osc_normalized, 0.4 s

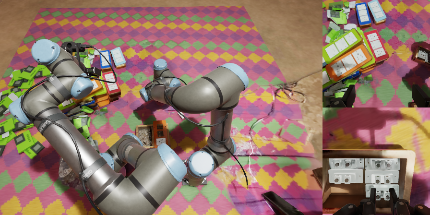R 505 -44 36, -2 1 -100, -38 -92 0, 24. L 373 286 421, 47 -3 -88, -1 -100 3, 87. Camera -173 -39 1059, 50 -2 -87, -2 -100 0

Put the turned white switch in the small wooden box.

[0.000, -0.003, 0.032, 0.000, 0.000, 0.000, 0.12, 0.000, 0.000, 0.000, 0.000, 0.000, 0.000, -0.99]
